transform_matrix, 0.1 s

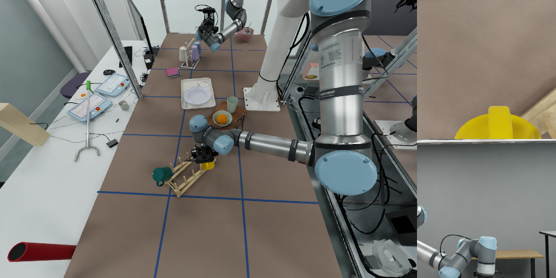R 424 -142 432, 1 100 5, 100 -1 0, 32. L 407 612 100, -10 -1 -100, 99 13 -10, 69. Camera 377 1048 914, 2 -57 -82, -100 -3 -1
right matrix: -0.001 1.000 0.013 0.424 -0.049 -0.013 0.999 -0.142 0.999 0.000 0.049 0.432; gripper: 0.032
left matrix: -0.127 0.987 -0.095 0.407 0.992 0.126 -0.012 0.612 0.000 -0.096 -0.995 0.100; gripper: 0.069

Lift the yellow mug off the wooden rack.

right gripper: 0.033
left matrix: -0.129 0.987 -0.094 0.407 0.992 0.129 -0.015 0.611 -0.003 -0.095 -0.995 0.161; gripper: 0.028
